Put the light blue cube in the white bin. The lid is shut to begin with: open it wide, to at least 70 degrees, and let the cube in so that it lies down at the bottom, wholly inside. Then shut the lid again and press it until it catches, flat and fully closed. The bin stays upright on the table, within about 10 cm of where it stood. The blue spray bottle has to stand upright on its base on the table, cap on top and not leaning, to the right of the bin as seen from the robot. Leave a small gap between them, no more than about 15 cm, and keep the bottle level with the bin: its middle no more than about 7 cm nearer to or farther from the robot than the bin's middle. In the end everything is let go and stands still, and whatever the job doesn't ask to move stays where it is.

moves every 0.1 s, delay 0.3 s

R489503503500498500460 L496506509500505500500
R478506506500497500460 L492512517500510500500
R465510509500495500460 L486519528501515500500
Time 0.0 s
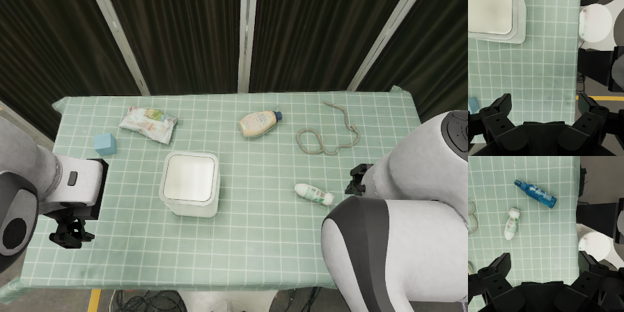C567 R557645281501600500496500400085e554560163 L432648283503600497500497400085e429559168

R455513512500494501460 L481525536500519500500
R456514512500495501460 L482525536499518500500
R455515513499495501460 L482527538499519501500
R455515514499496501460 L483527541499521501500
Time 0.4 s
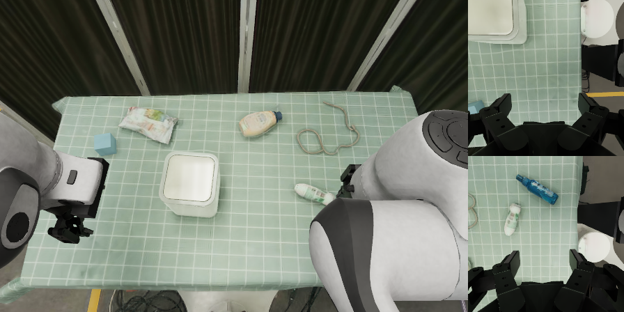C567 R552646282502600501500501400059e554559164 L430651287503600498491498400085e429558172

R458513514499496501464 L484524538500519501500
R456514515499496501473 L483525539500520501500
R454514515499496501482 L482526540500520501500
R457513514500496501492 L483524537500519501500
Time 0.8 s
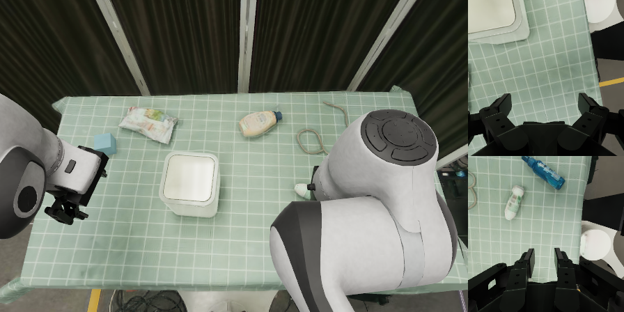C567 R538650285502600501508500400017e554557170 L424658298503600498471499404085e427553186

R455514514499496501500 L482526538500520501500
R454515514499496501500 L481527540500521501500
R457514513499497501500 L483525537500519501500
R455515514499496501499 L482527539500519501500
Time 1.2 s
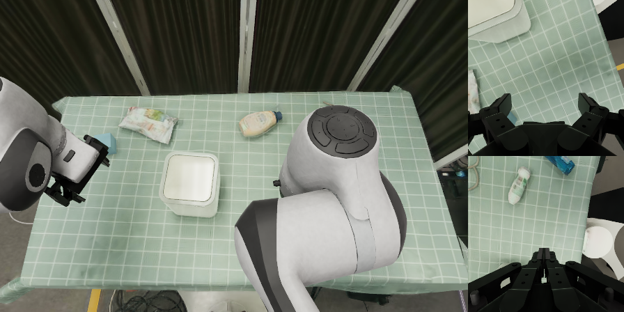C567 R526653288502600501514500401001e553555177 L420664307502600498453499412085e427552200

R453515515499496502499 L483528540500520501500
R456514514499496502499 L485526538500518500500
R454515514499496502499 L485527539500519500500
R452516514499496501499 L484528541500520499500
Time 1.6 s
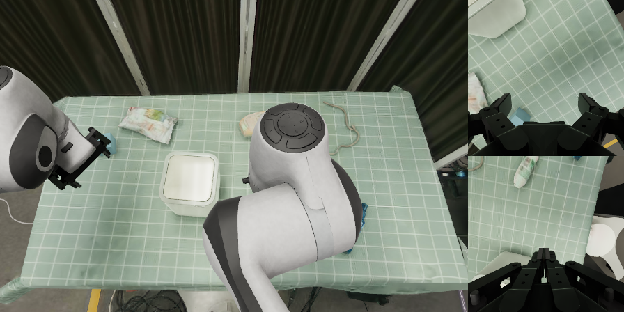C567 R515656292502600501520500402001e552553185 L415671317500600498437499422085e427553213

R455515513499496501499 L485526539500518499500
R454515514499496501499 L484527540501518499500
R453516515499496501499 L483529541501519499500
R458515515500496500499 L483527538501518499500
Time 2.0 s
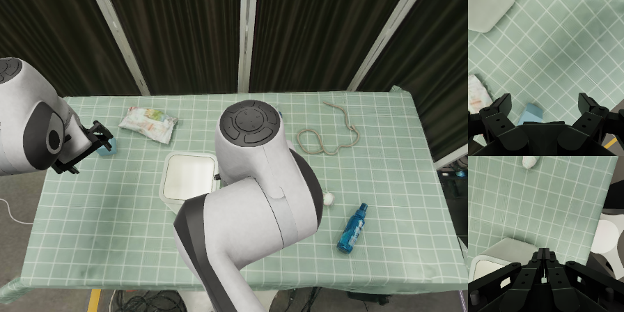C567 R502660294501600501526500403001e549552194 L410677326500600498423498436085e427555225

R456516515500496500499 L482528539501518499500
R457516515500495499499 L483527539501518499500
R459515514500496499499 L485526538501517499500
R469512512 L490521530501512499500
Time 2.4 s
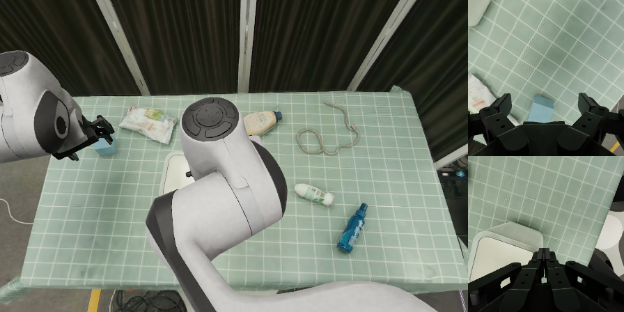C567 R492662297500600500530500405001e547552202 L406682334499600499414499449085e427559235

R474510511500498500499 L492519526501511499500
R477509510 L493516523501510498500
R479508509500498500499 L494515522501509498500
R480508508 L494513520501508498500
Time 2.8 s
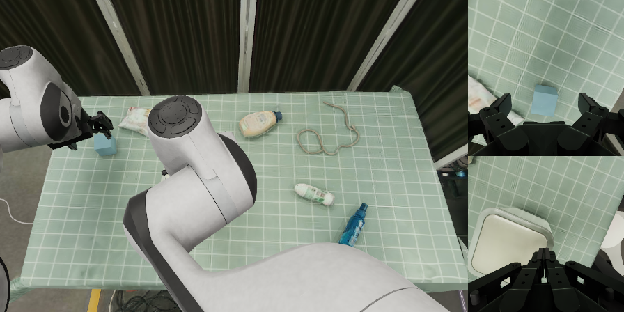C567 R481666300500600500536500407001e544554211 L401689343498600499407498465085e426564245

R482508507 L495513517501506498500
R484508506 L497512515501506498500
R485507506501499500499 L497511514501505498500
R486507505 L498510513501505498500
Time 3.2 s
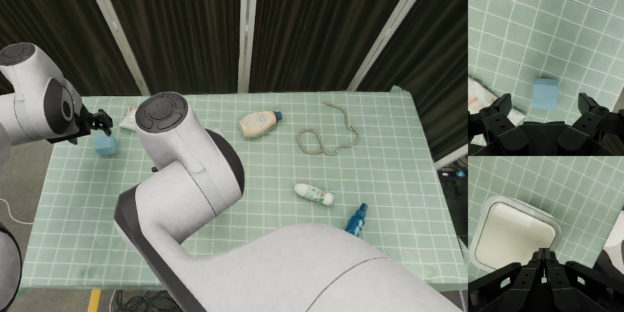C567 R476667301500600499538500407001e542555215 L399691348498600499404498473085e426567250

R486506505 L497510513501505498500
R489506505 L498509511501504498500
R491505504 L499508508
R494504503 L500507506
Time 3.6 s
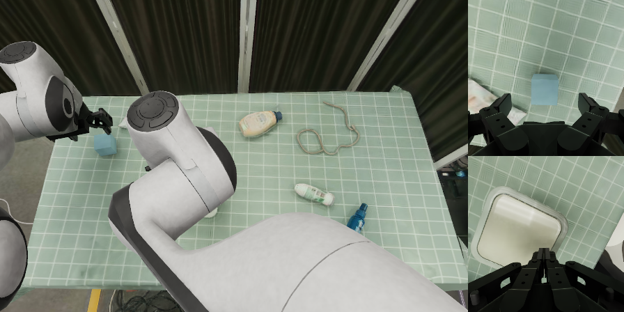C567 R473668302500600499539500408001e541555218 L398693350498600499403498477085e425569252

R495504503 L501506505
R496504502 L502505505
R496504502 L502505504
R496503502 L501504504
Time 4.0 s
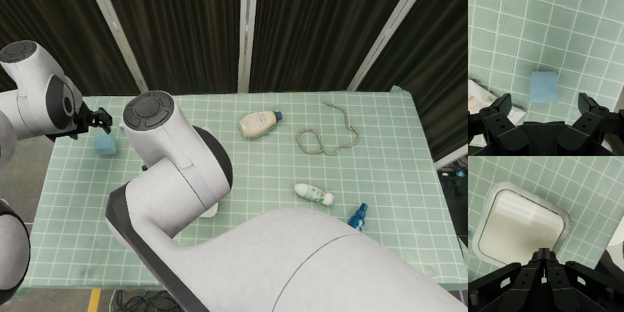C567 R472668303499600499540500408001e541556219 L398694351498600499402498479085e424570253

R497502501 L500504503
R498501501 L499502502
hold
hold
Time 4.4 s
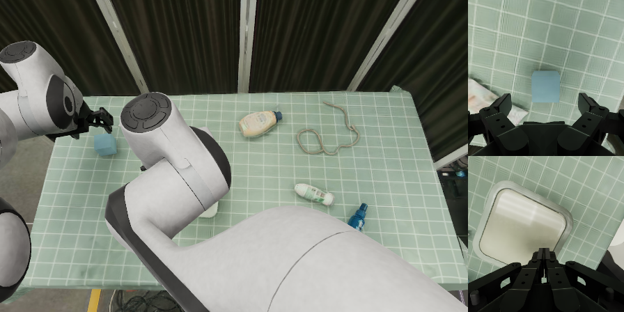C567 R471669303500600500539500408001e541556220 L398695352500600500402500480085e424571254

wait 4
R501503500
R501506500
R501509500
R501511499
R501512499
R502513498
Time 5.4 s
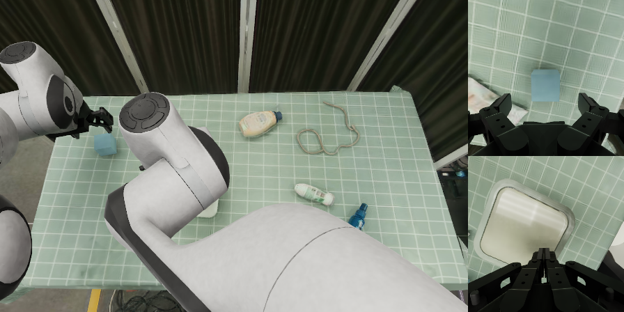C567 R470670303500600500539500408001e540556221 L398695353500600500402500480085e424571254

R502513498
R502513498
R503511498
R503511497
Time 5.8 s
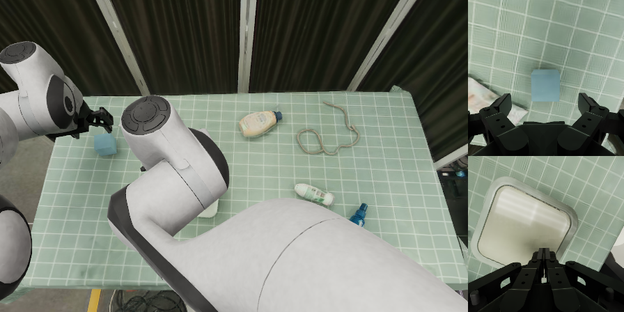C567 R470673304500600500539500408001e540557223 L398695353500600500402500480085e424571254

R503511497
R503512497
R503512498
R503513498
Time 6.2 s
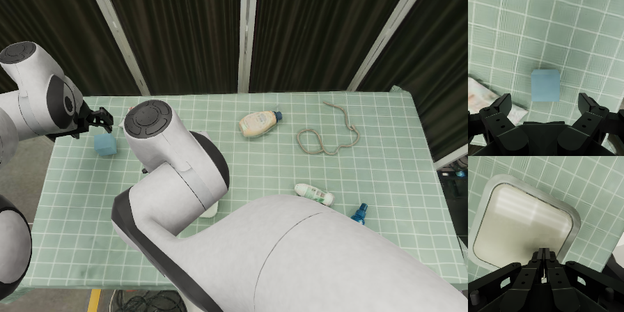C567 R470676304500600500539500408001e539558224 L398695353500600500402500480085e424571254

R503513498
R503513498
R503513498
R500500500
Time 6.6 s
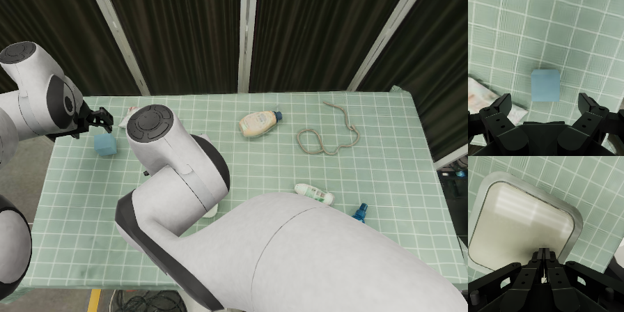C567 R470679304500600500539500408001e539558225 L398695353500600500402500480085e424571254

hold
hold
hold
hold
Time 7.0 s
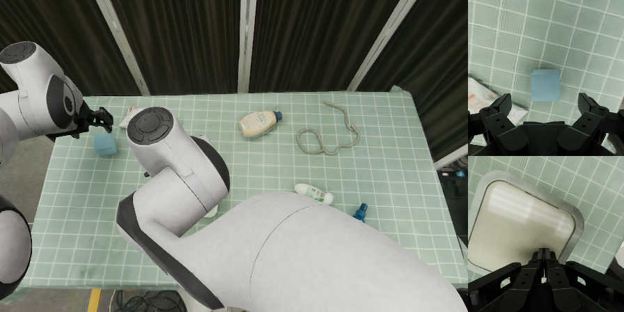C567 R470679304500600501539501408001e539558226 L398695353500600500402500480085e424571254

hold
R502487497499499500540
R503473494499499501540
R511468482497496502540
R519467468495492504540
R527469458494489505540
R528477462496490503540
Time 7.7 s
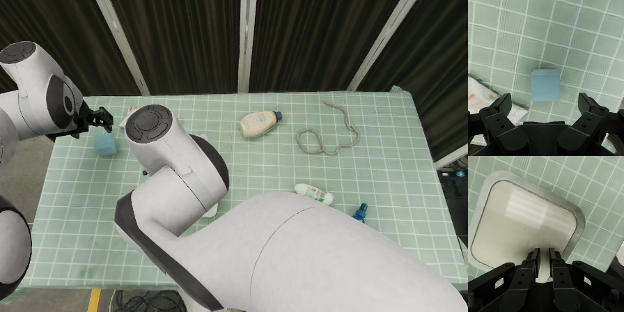C567 R469675304498600501539501408022e540557223 L398695353500600500402500480085e424571254

R539486464496490503540
R546495466496490503537
R553500467496490504529
R545501473497492503520
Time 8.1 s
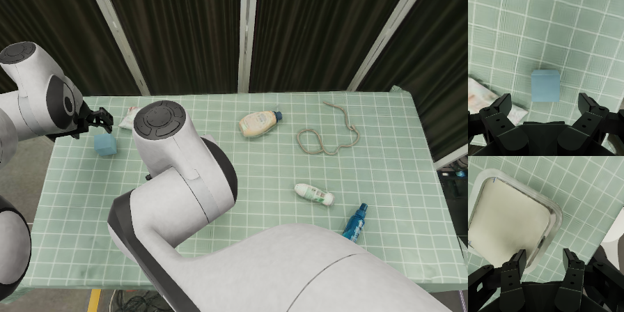C567 R473668296494600496546499411056e543554214 L398695352500600500402500480085e424571254

R546503475497493503512
R546505476497493503500
R550508476497493504500
R543506480498494503500
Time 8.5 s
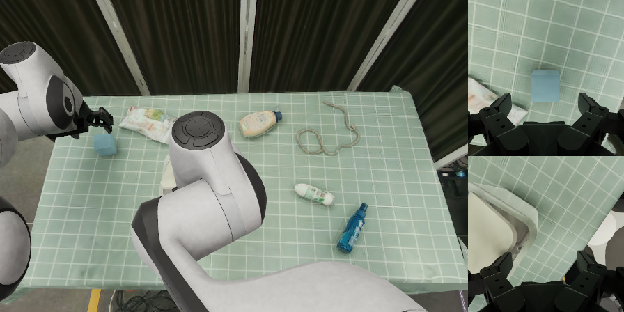C567 R484670290492599492552498414085e546553205 L398695352500600500402500480085e424571254

R544506483498493504500
R545506485498493504500
R549507487498492505500
R541506488498494504500
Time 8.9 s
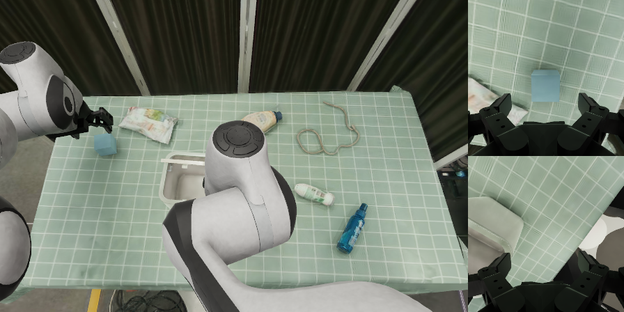C567 R496673286490599489556496417085e548552200 L398695352500600500402500480085e424571254

R541506491498494505500
R541507492498493505500
R545508494497492505500
R538506494498493505500
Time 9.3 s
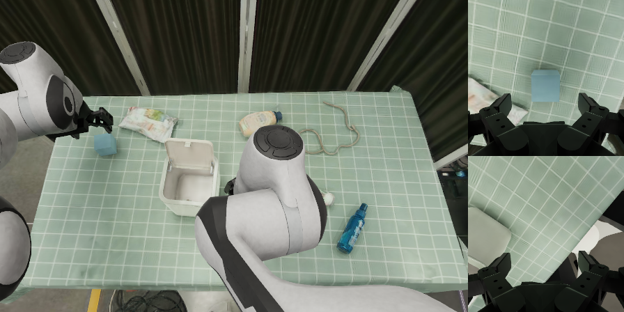C567 R509676285489598486560495420085e551552199 L398695352500600500402500480085e424571254

R540507496498493505500
R541508497497493505500
R545511499496492505500
R538510499496493504500
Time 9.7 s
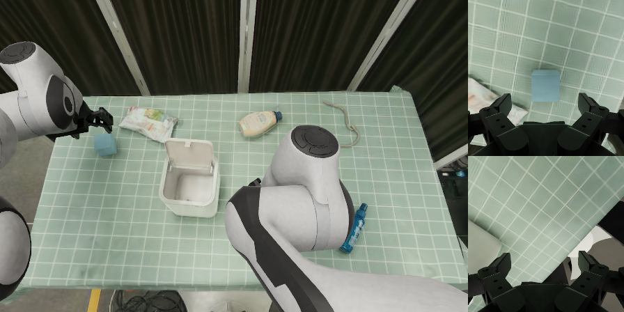C567 R521679285486598484563496423085e552552199 L398695352500600500402500480085e424571254

R539511500496493503500 L500503501
R540512501496492503500 L500506501
R544512503496491504500 L500508502
R537510503496492504500 L500509503
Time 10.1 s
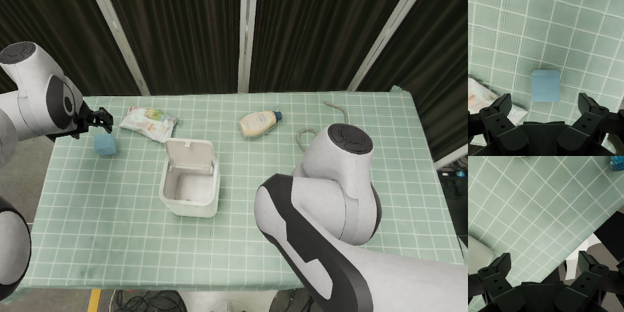C567 R532682286484597482566497425085e554552202 L398695352500600500402500480085e424571254

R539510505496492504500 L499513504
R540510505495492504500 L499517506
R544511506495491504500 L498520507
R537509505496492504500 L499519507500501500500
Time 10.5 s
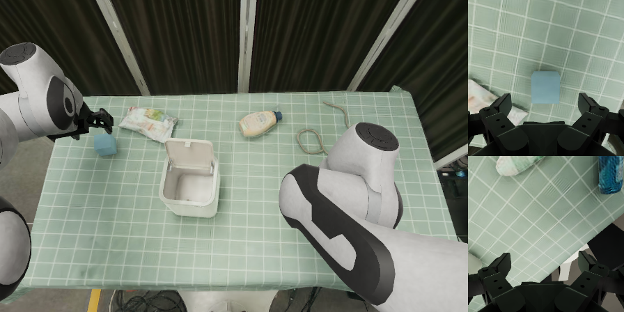C567 R544686287482596479570497429085e555552207 L398696352500600500402500480085e424571254

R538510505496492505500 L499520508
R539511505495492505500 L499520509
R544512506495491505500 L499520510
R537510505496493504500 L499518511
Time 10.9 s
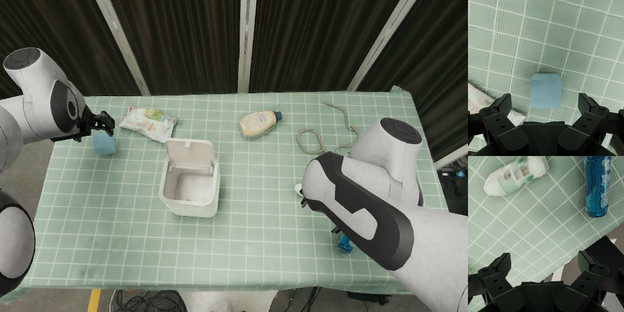C567 R555689290481595476573497432085e557553213 L398699352500600499402500480085e424573256

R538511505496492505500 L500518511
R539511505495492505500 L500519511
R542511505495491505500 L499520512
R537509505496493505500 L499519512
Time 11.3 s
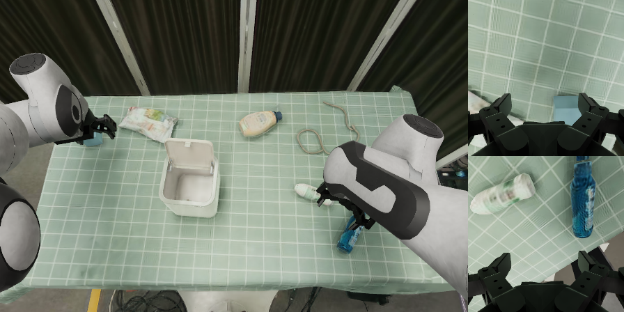C567 R567693291480594473577498436085e559555221 L398703351499600499402499480085e424574258

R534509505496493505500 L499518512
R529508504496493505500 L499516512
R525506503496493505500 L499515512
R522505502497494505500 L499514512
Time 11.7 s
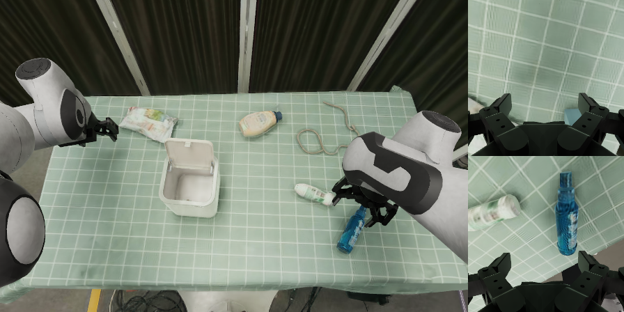C567 R578696293480593470579498439085e562558228 L398707351499600499402499480085e424576259

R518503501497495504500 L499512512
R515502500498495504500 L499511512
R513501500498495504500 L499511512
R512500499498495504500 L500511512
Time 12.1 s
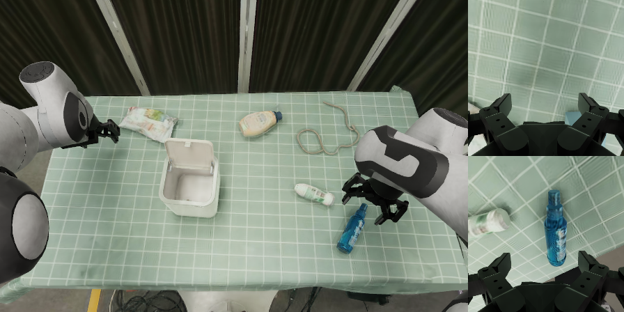C567 R585699295479592467581498442085e564560233 L398709351499600499402498480085e424577260

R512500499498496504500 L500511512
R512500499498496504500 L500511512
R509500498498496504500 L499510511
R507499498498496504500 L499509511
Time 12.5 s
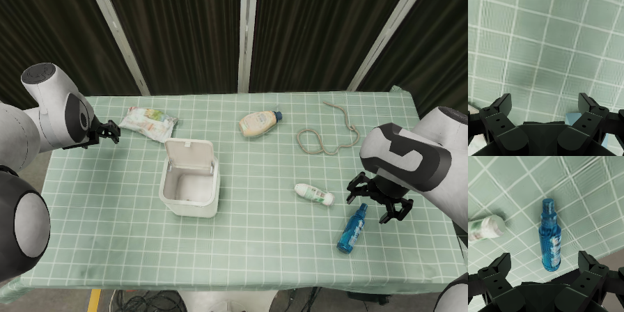C567 R588700295479592466582498443085e565561235 L398710351499600499402498480085e424577261

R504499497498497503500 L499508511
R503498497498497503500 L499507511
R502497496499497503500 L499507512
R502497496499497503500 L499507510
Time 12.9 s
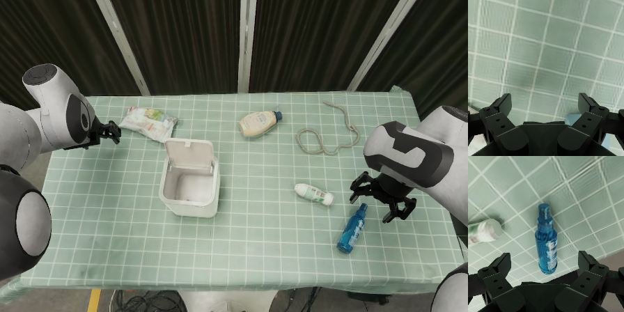C567 R590700296479592466583498444085e566562237 L398711351499600499402498480085e423578262

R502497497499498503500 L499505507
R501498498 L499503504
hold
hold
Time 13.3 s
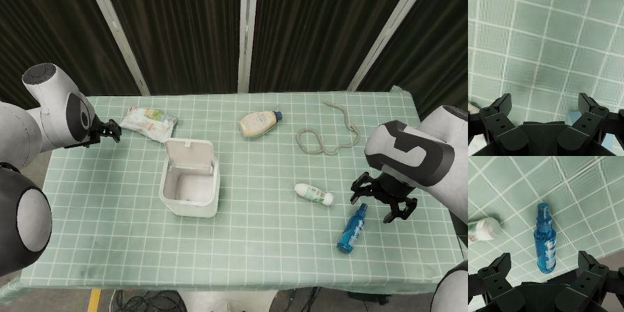C567 R590700295478591464584499445085e566562237 L397712354500600500402500480085e423579263

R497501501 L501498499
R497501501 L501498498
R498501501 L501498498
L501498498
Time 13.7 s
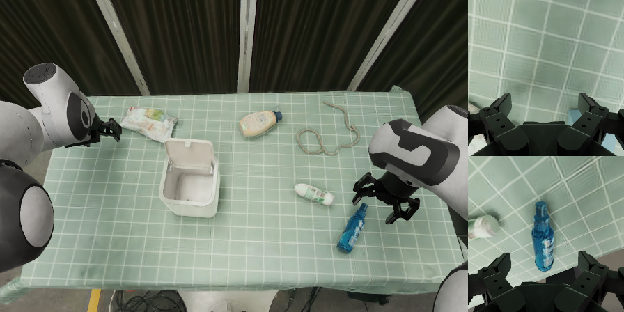C567 R591699295477590464584500446085e566562237 L397713355500600500402500480085e422580264

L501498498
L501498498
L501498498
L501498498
